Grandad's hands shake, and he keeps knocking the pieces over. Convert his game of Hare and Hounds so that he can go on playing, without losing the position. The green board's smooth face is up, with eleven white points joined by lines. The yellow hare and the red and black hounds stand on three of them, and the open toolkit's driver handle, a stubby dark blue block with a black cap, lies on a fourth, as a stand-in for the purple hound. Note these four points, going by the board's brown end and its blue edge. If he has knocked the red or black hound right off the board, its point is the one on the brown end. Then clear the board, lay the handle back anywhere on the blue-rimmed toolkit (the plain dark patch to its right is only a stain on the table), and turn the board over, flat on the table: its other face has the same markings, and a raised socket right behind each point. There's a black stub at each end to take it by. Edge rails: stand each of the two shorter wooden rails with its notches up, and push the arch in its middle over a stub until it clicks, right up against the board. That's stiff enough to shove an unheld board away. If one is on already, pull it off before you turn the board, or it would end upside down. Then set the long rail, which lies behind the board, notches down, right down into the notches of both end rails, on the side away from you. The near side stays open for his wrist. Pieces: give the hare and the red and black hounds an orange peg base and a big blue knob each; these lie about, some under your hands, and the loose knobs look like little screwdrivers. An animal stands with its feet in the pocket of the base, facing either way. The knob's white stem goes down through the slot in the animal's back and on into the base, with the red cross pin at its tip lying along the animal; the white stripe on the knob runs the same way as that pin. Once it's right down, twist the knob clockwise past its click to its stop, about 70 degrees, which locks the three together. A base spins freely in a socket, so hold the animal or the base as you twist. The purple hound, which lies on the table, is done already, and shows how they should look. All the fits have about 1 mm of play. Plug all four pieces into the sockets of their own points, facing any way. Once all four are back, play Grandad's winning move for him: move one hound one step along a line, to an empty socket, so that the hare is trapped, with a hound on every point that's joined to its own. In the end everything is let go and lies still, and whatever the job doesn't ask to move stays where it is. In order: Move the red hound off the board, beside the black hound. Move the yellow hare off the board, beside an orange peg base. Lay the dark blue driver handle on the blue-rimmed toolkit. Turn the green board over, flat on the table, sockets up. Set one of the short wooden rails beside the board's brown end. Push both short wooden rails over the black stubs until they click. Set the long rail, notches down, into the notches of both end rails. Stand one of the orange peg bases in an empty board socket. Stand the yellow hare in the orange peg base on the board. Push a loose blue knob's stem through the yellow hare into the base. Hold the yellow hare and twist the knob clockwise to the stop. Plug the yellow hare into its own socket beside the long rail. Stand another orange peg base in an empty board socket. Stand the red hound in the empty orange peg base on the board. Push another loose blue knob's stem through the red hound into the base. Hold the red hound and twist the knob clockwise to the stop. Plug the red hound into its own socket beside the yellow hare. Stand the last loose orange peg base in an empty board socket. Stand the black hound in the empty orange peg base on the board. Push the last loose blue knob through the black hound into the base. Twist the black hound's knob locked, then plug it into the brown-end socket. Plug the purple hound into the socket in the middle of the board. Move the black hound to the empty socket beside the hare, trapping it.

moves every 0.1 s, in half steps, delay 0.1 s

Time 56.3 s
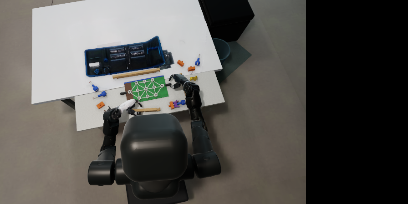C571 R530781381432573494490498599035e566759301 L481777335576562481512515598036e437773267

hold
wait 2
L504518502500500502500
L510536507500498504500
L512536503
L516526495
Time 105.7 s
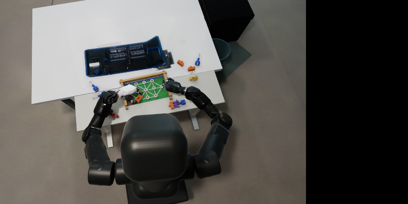C571 R524777385479565573403493478037e593742307 L476779355558577473552491585046e416756289

L500514496e494498498
L500508496e492496499
L500506496
L500504496
L500504496
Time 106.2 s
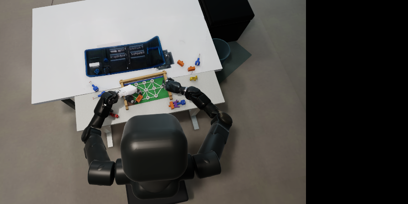C571 R524777385479565573403493478037e593742307 L477780355558577473552490585046e416755289

L500504498
hold
L500510498
L500516498
L500514498500500502528
L500508498500500502528
L500504500500500502520
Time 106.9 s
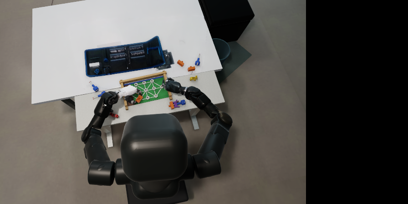C571 R524777385479565573403493478037e593742307 L477782354557577473552491585060e416756289

L500502502500500500506
hold
hold
hold
L494488500
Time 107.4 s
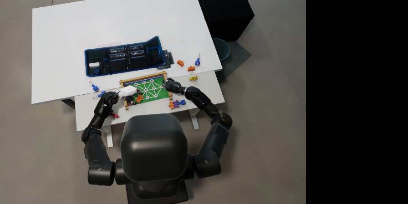C571 R524777385479565573403493478037e593742307 L476782354557577473552491585062e415755289

L490480499
L488464503
L483454509
L489464509
L495484508e487486507
L498496502e490492503
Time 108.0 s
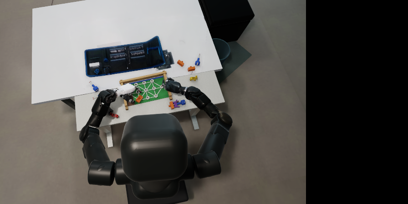C571 R524777385479565573403493478037e593742307 L475775355557577473553491585062e413753290

hold
hold
hold
hold
R504486494498502502500 L496484504
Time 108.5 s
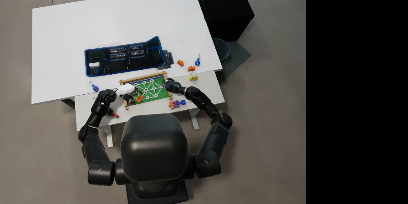C571 R524777385479565573403493478037e594742307 L474776355557577472553491585062e412752291

R507470486496504506500 L490470505
R527466488485514517500 L472456506504498502500
R545472489472524526500 L455450507504494502500
R553484494468530528500e536490476 L425444505506488504500
R552494496468530528500e534490478 L406442499506486506500
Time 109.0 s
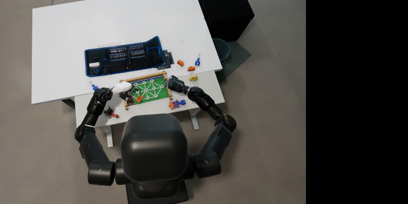C571 R529769384476571566403475492037e598742303 L469767356558577475550490586062e407748290

R552498502468530528500 L388444496508484507500
R550498503468530530500 L380448496507480509500
R548500503468532530500 L376456493507480509500
R544504501468530530500 L376458489507480509500
R544504501468530532500e515498485 L374464489507480509500e436448445
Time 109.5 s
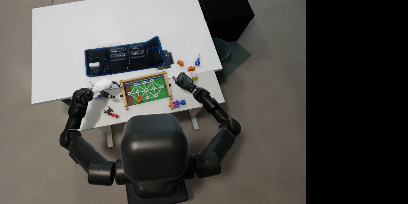C571 R542768385470582548419451532037e603742298 L439752356557582490536486592062e392739281

R546504503468532532500e515494487 L372466491507478509500e440448444
R552506508468532528500 L380478492505480510500
R550508505468530528500 L392488491505482508500
R548506507468532530500 L426512493504488504500
R548508507468532530500 L452536493500492502500
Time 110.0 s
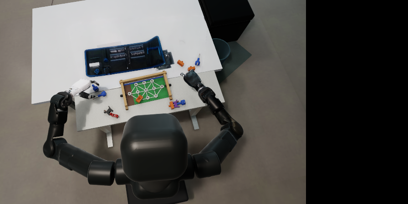C571 R552768386458584535444446563037e605742295 L415747354553585502524483595062e382730271

R545508509468530532500 L478530494
R543506509468530532500 L492516495
R543506509468532532500 L500506500
R539508509468532532500
R539512509466532532500
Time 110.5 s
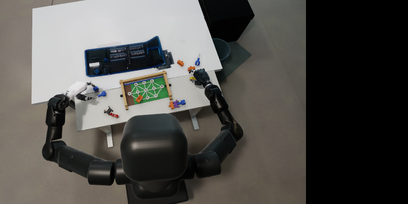C571 R564770388441577524484459590037e605743294 L411751353552585503521484596062e381731268

R537512509466530532500
R535514512468530532500
R535512514470530532500
R519526511474526526500
R505540510479520521500
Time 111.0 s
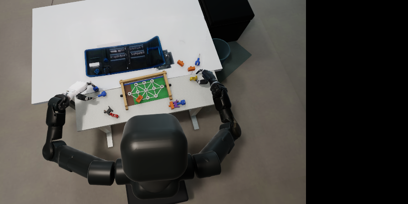C571 R575775390428566522517486598037e603744296 L411751353552585503522483596062e381731269

R494528506487510513500 Le494492496
R492510503496504506500e484512505 Le494492496
R494500502e490508501
R494500502 L498496500
R494502500
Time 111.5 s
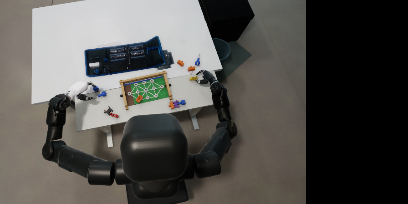C571 R574778391425563522522493597037e600745297 L412752353552585503522483596062e381731269

R496500500
hold
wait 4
R494518500
R486538499500498498500
R484536499
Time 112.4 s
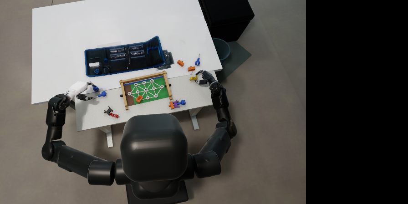C571 R573780391425563522522493597037e599746298 L411751353552585503522483596062e381731268

R486526499
R494510504502500500487
R498502506502500500487
R500498506502500500469
R502498506502500500474
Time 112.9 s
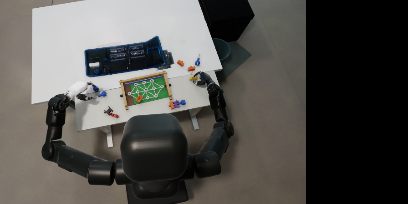C571 R571784391425563521522493597022e596748298 L411751353552585503522483596062e381730268

R502500504502500500490
R500500504502500500490
R500500502500500500490
R500500502
hold
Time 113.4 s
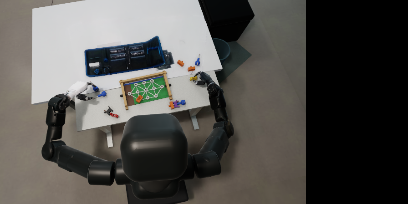C571 R571784391425562521522493597014e596747298 L411751353552585503522483596062e381730268

hold
R498482500
R496464498500498500490
R473454490502490500490
R455454483502484500490
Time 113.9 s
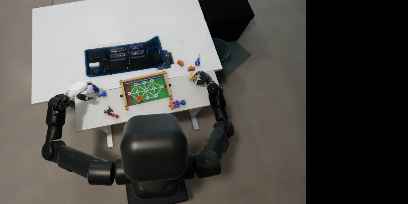C571 R569781391425563520520493598014e597747298 L411751353552585503522483596062e381730268

R422458469500474500490
R399462459500468500490
R385464456500464500490e475512510
R381468454500462500490e465514516
R371472453502462504490
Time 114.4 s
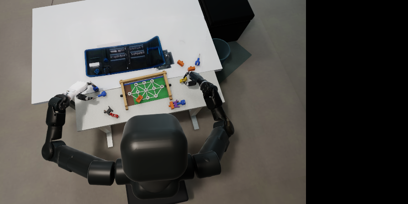C571 R545772381422563498492494600014e594747300 L411751353552585503522483596062e381730268

R373472453502462502490
R373478451502460500490
R373478455502460500490
R373480455502460502490e430510533
R371482453502460502490e420510532
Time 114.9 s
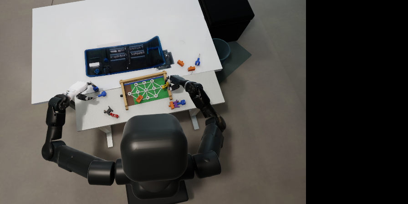C571 R516768369428564473460494592014e583748306 L411751353552585503522483596062e381730268

R365486451500462504490
R367488451500460502490
R377494455500462500490
R387500460500466500490
R418516470500476502490
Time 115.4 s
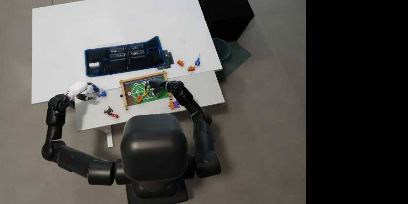C571 R489767359437563454436493577014e568749312 L411751353552585503522483596062e381730268

R445532478500486502490
R475524490
R492510495
hold
hold
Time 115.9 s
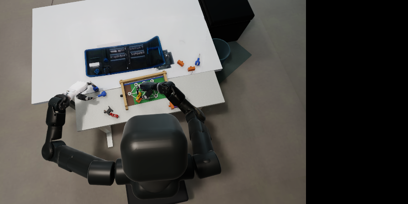C571 R480771356442563448429494570014e560749314 L411751353552585503522483596063e381730268

hold
R498502498500496500490
R496502496500494500490
R498512498
R500520498
R500516500
R500506498
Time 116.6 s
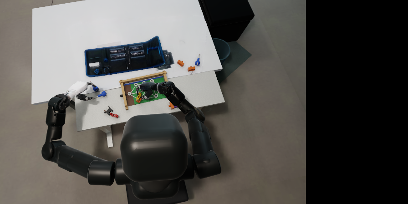C571 R480774356443563446428493569014e559749314 L411751353552585503522483596063e381730268

hold
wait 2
R500506500
R500508500500496500490
R500508500
R500506502
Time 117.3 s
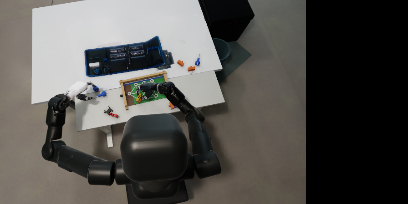C571 R480776355444563446427494568014e559749314 L411751353552585503522483596063e381730268

R498504502
R498504502
R498508502
R500512500
R500508498
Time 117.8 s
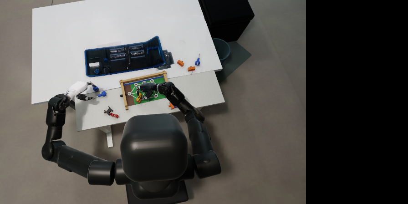C571 R479777356444563445426493567014e559749314 L411751353552585503522483596063e381730268

R500504500
hold
R502504500
R502504498
R502504500
R502504498
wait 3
R500502500498500500531
R500502498498500500531
R500502500500500500518
R498494502502500500505
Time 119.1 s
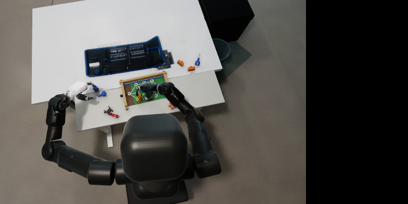C571 R480778355444562445426494568034e559749313 L411751353552585503522483596063e381730268

R498494502
R498494502
R500496502
R506488504
R510480505
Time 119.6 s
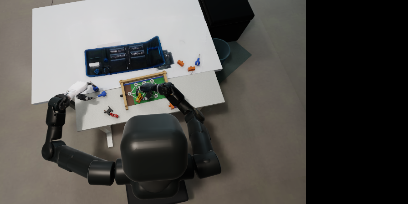C571 R479778355444562445426494567035e559749314 L411751353552585503522483596063e381730268

R511468511
R513456519
R509466515
R503482508
R502496502
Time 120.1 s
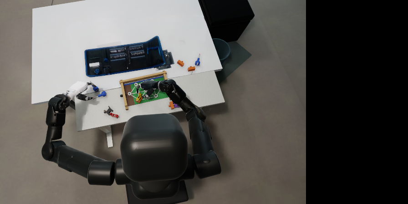C571 R481772358444563446427493567035e560747316 L411751353552585503522483596063e381730268

hold
hold
R508484505 L500500498506500506500
R513472509 L500498498511500515500
R535460516504504498500 L502516498515500519500
R555456518506508498500 L502536498517500521500
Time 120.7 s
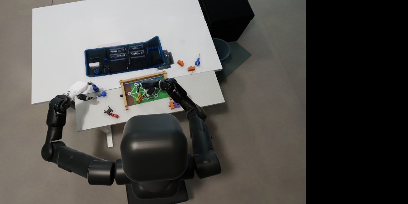C571 R484768358445563446427494568035e564745316 L411752354544589510523478595063e381732267

R589458520508514497500 L508560499518494529492
R613460520510518495500 L514574501522488536492
R631466515513520493500 L526578500518482533493
R637470514513520493500e617476468 L532578500512474533495
R640476512513520493500e617472462 L538562507506466530495
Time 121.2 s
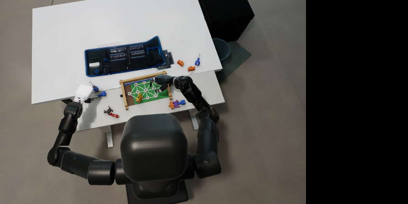C571 R505757362441568457434489575035e579742314 L409764356513595529518469593058e386741263

R645478514515522489500 L545548511500464526500
R642478512515522491500 L547534517494462524500
R640478512515522493500 L548520525490462521500e609570576
R640482508515522493500 L552510530487462517500e620560587
R642484506515522493500 L554510530483460515500
